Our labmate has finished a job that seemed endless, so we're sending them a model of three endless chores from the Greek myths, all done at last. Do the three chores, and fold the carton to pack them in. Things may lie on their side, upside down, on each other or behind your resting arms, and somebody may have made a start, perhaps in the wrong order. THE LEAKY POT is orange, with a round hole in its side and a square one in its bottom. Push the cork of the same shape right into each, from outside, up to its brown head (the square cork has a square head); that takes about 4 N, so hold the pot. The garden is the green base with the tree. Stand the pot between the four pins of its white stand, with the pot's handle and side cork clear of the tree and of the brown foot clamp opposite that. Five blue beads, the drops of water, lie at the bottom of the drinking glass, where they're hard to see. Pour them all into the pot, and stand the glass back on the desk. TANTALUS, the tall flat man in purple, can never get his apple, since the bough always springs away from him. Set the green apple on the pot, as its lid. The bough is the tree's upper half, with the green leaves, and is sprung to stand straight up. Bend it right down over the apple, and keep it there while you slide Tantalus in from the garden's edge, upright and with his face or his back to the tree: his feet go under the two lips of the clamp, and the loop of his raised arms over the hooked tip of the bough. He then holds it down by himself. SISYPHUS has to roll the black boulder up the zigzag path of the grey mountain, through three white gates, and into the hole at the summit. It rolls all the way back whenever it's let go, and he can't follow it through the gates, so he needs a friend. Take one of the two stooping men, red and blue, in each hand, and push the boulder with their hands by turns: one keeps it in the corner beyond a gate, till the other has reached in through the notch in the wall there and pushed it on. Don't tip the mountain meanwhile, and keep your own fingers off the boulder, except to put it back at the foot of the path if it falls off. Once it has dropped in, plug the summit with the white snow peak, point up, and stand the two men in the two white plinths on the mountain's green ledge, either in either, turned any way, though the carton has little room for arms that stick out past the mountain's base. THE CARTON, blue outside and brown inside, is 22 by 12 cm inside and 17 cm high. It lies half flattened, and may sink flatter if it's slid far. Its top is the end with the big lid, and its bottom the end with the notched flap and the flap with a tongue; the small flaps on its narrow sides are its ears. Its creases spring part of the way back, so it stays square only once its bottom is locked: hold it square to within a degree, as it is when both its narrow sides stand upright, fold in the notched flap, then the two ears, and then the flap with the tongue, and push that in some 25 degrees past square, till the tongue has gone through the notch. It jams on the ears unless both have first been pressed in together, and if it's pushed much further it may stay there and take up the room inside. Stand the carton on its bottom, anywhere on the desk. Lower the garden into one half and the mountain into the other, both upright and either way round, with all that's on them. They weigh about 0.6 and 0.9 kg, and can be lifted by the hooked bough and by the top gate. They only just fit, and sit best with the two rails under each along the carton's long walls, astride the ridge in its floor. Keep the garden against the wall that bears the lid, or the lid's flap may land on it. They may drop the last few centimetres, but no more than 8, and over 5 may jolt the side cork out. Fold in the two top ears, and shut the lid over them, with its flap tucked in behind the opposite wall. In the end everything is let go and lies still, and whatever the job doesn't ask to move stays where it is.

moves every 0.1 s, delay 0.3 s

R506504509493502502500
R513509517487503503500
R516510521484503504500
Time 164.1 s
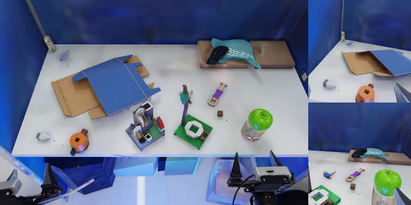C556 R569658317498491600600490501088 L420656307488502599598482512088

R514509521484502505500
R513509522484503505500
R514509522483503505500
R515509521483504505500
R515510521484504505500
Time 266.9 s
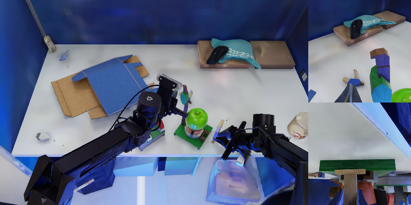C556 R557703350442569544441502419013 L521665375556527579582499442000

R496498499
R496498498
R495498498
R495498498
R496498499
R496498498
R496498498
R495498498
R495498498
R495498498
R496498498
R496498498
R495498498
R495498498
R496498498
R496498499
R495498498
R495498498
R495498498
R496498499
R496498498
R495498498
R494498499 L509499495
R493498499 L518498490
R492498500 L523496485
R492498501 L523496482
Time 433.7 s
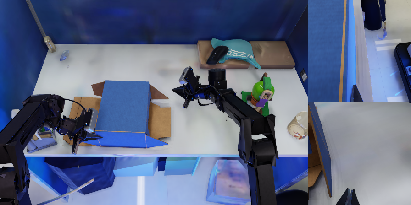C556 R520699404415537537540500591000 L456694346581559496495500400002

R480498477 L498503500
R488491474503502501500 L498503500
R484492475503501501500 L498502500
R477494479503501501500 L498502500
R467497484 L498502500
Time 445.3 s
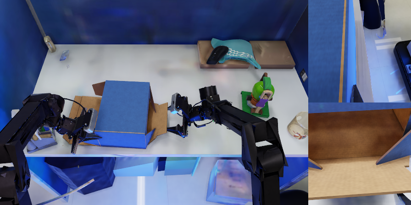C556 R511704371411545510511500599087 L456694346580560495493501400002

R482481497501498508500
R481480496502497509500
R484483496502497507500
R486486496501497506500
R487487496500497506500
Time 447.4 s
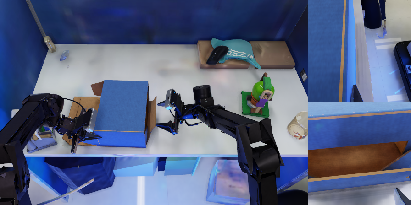C556 R502698372406532513513500599087 L456694346580560495495500400002

R494493496500497502500
R494493495500497502500
R494493495501498502500
R494493495501498502500
R494493496501498502500
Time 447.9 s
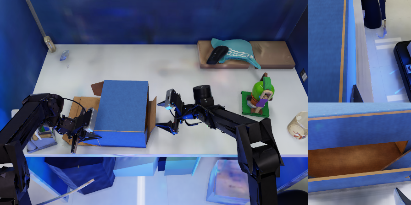C556 R502698372406532512513501599087 L456694346580560495495500400002

R494493496
R494493496
R494493496
R494493496
R495493496
R496494496
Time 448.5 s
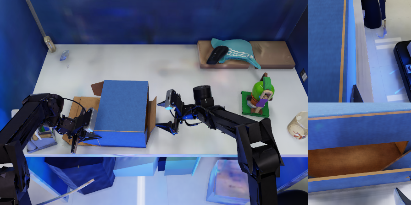C556 R502698372406532513513500599087 L456694346580560495495500400002

R498496498
R499498498
R499497498
R494497498500498502500 L502500499
R489496498500498503500 L503500499501501500498
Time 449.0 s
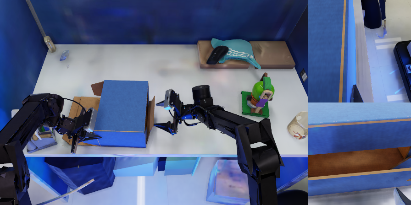C556 R501697371406531512513500599087 L456694346580560495494500400002

R485496498501498504500 L504499499
R485498499500498504500 L504499499
R486501500 L505499499
R487503502 L505499499500501499498
R487504503 L506499499
R487505503 L507498499500502498498
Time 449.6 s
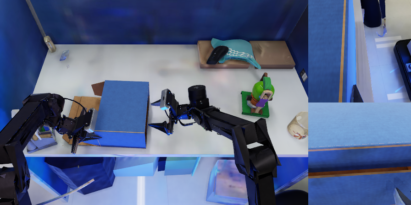C556 R496695370404527510510499600087 L456694346579561495494500400002

R486506503 L508498498500502498498
R486507503 L509498498500502497498
R486508502 L510498498500502496498
R485508502501502498500 L510498498500502496498
R485509502501502498500 L511498498500502496498
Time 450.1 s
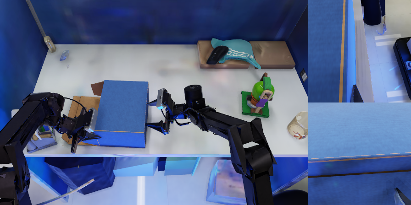C556 R493695371404525508509501600087 L455694346578563495494500400002

R488508502501502497500 L511498497500502496498
R495508502 L511498497500502496498
R496508502 L511498498500502496498
R496508502 L511498498500502496498
R496508502 L511498497500502496498
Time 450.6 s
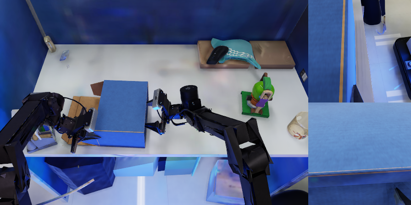C556 R489695371404525508509500600087 L455694346578563495494500400002

R496508502 L511498497500502496498
R496508502 L511498498500502496498
R496507502 L511498498500502496498
R510506501500503499500 L509498498500502496498
R524505500500504501500 L507498498500502497498
R536506500499504501500 L506498499500501497498
R538505503500504501500 L504498499
R534505503501503501500 L503498499
R521504503 L503498499
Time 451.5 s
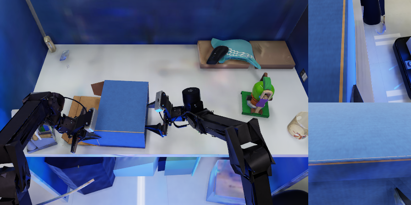C556 R492696369403523508508501600087 L455694346578563494493500400002

R518504503 L503498499500500498498
R519504504501503499500 L502498499
R519506503500503499500 L502498500
R520507504500504499500 L501498500
R516506503500503499500 L501498500
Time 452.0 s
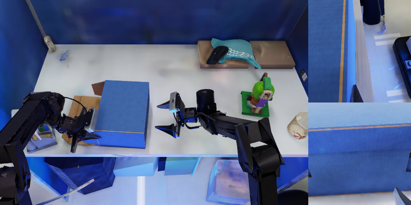C556 R503696368402520508509501600087 L455694346578563494493500400002

R514505504
R514504504501503498500 L501498500
R515505504500503498500 L500498500
R514506504500503499500 L500498500500499499498
R511506503499503499500
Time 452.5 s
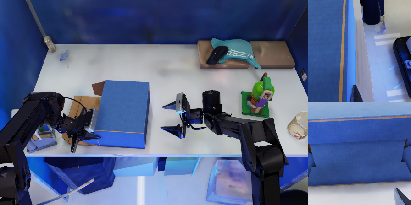C556 R508696368402519509509500600087 L455694346578563494492500400002

R508506504499503498500
R507506504499503498500
R507505505499503498500
R507504505500503498500
R507505505500503498500
